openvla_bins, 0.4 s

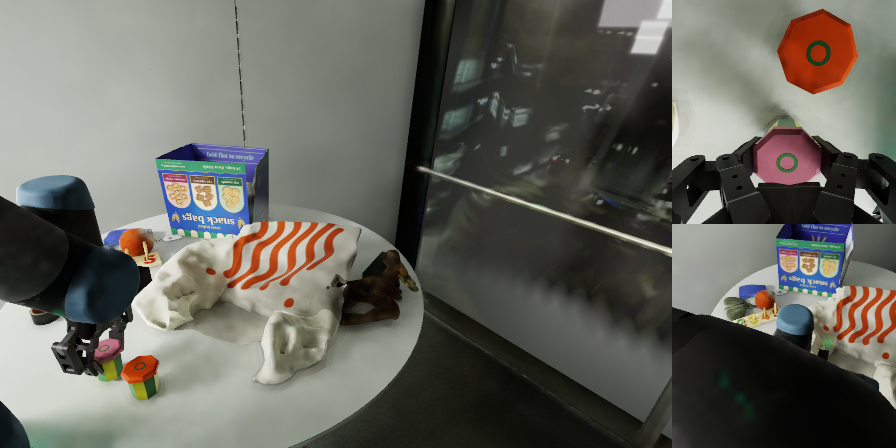R -377 218 611, -4 90 44, -14 43 -89, 43. Camera 518, 4 -90 -44

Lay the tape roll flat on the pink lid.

128 128 127 128 128 128 225
